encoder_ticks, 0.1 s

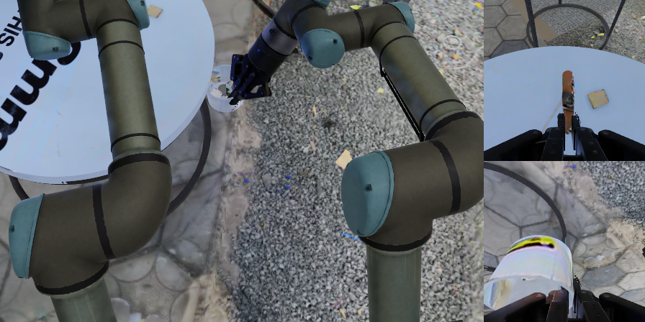R joints 92 -53 74 -93 -53 -114, 641 68 441, -27 59 -76, -93 -37 4, 7. L joints 91 -46 50 -115 -116 232, 865 287 571, 34 -43 -84, -81 -58 -3, 10. Camera 2 173 1655, 37 -7 -93, -19 -98 0
3094,1448,2886,986,1445,749,7,3084,1519,2613,734,729,4683,10

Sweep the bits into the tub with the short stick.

3094,1448,2886,986,1445,749,0,3083,1516,2639,710,730,4681,0
